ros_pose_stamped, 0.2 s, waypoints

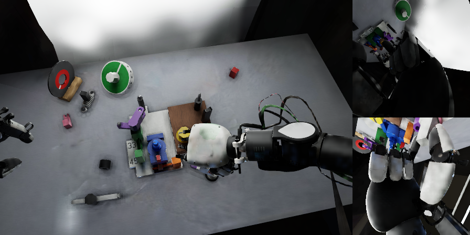R 346 -76 72, -45 25 -86, -50 -87 1, 20, tips 43 96 68, 46 50 73, 27 74 4, 40 74 -9, 51 73 -27. L 414 313 186, -22 -64 -73, 79 -56 26, 34, tips 35 -103 70, 35 -43 72, 12 -75 5, 24 -77 -10, 38 -77 -26. Camera 224 18 640, 42 -7 -90, -16 -99 0
right_pose: {position: {x: 0.3458, y: -0.0762, z: 0.0717}, orientation: {x: -0.931, y: 0.249, z: 0.260, w: 0.066}}
right_gripper: {position: 0.0203}
right_thumb: {thumb_x: 0.0435, thumb_y: 0.0965, thumb_z: 0.0677}
right_index: {index_x: 0.0455, index_y: 0.0498, index_z: 0.0725}
right_middle: {middle_x: 0.0268, middle_y: 0.0743, middle_z: 0.0045}
right_ring: {ring_x: 0.0402, ring_y: 0.0743, ring_z: -0.0090}
right_little: {little_x: 0.0514, little_y: 0.0729, little_z: -0.0270}
left_pose: {position: {x: 0.4141, y: 0.3126, z: 0.1863}, orientation: {x: 0.847, y: 0.387, z: -0.249, w: 0.266}}
left_gripper: {position: 0.0343}
left_thumb: {thumb_x: 0.0348, thumb_y: -0.1032, thumb_z: 0.0704}
left_index: {index_x: 0.0351, index_y: -0.0429, index_z: 0.0715}
left_middle: {middle_x: 0.0123, middle_y: -0.0746, middle_z: 0.0049}
left_ring: {ring_x: 0.0242, ring_y: -0.0765, ring_z: -0.0096}
left_little: {little_x: 0.0381, little_y: -0.0775, little_z: -0.0259}

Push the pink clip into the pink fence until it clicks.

right_pose: {position: {x: 0.3447, y: -0.0759, z: 0.0651}, orientation: {x: -0.930, y: 0.249, z: 0.263, w: 0.067}}
right_gripper: {position: 0.0000}
right_thumb: {thumb_x: 0.0436, thumb_y: 0.0965, thumb_z: 0.0676}
left_pose: {position: {x: 0.4141, y: 0.3126, z: 0.1862}, orientation: {x: 0.847, y: 0.386, z: -0.249, w: 0.266}}
left_gripper: {position: 0.0403}
left_thumb: {thumb_x: 0.0349, thumb_y: -0.1025, thumb_z: 0.0703}
left_index: {index_x: 0.0351, index_y: -0.0435, index_z: 0.0713}
